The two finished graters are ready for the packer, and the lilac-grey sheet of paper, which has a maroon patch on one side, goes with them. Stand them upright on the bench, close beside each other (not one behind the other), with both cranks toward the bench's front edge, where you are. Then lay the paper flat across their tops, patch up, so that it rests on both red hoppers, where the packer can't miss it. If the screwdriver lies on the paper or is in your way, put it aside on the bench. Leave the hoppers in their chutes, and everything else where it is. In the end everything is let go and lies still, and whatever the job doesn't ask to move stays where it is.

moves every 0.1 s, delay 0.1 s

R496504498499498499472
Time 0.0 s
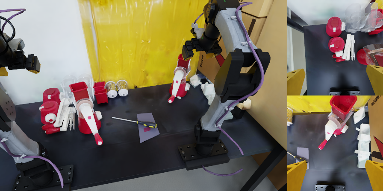C540 R559589427486591540596503526093 L386592391491592537597501523093

R493507496499496499472
R483518489497490497485
R475525483496485495500
R464534474495478492500
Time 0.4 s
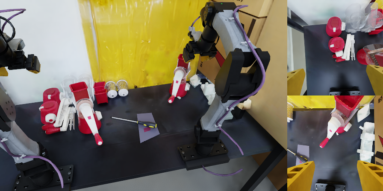C540 R555594426485593535595504532066 L386592391491592537597501523093

R459538470496474490500
R456543468495472489500
R456546469495471489500
R457546471495472489500
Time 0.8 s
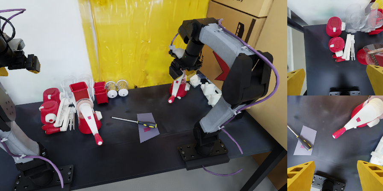C540 R539609414484597519581502559066 L386592391491592537597501523093

R457547472496472489500
R456548473496472489500
R455552474494472489500
R458550477494474489500
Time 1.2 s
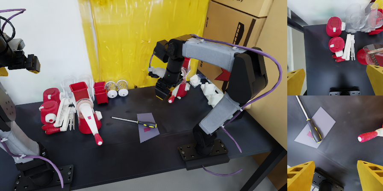C540 R523625402489599506556501583066 L386592391491592537597501523093

R461545479495476490500
R468536483497480492500
R475530485497483494500
R485521490498488495500
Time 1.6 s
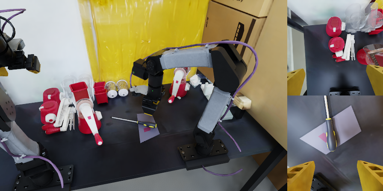C540 R508639395497600497533504594066 L386592391491592537597501523093

R493516492498491495500
R499510495499495496500
R502506496499497497500
R504504497499498497500
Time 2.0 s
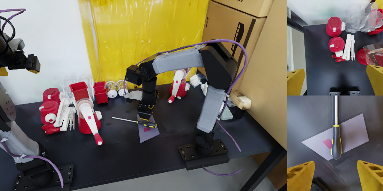C540 R504643393499600496526504597066 L386592391491592537597501523093

R505504496499498496500
R506504496499498496500
R506504496499498496500
R506503496499498496500
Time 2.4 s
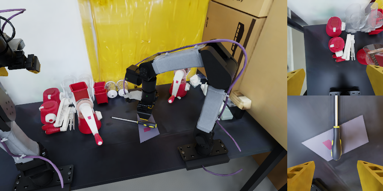C540 R504644393499600496525504597066 L386592391491592537597501523093

R506503497499499496500
R506502498499500497500
R506501498
R505500498
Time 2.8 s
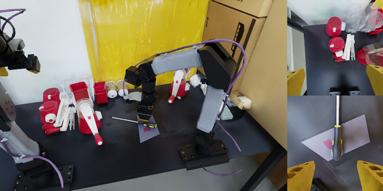C540 R504644392500600496524504597066 L386592391491592537597501523093

R504499499
R502499500
hold
hold
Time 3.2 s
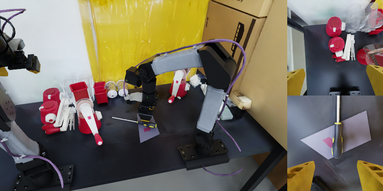C540 R505645392502600495524504597066 L386592391490592537597501523093

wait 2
R500505501
R501510502
R502521502
R500529504501501501500
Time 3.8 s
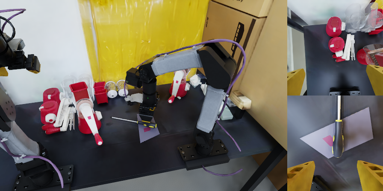C540 R506646391504600494524505597066 L386592391490592537597501523093

R497531507502502503500
R493530509503502504500
R491527510503502505500
R489526510503501505500
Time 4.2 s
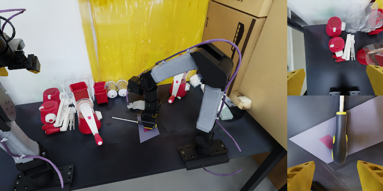C540 R509656390506600493525506597066 L386592391490592537597501523093

R490521509503501505500
R490517509503501505500
R491509509503501505500
R491505508503501505500
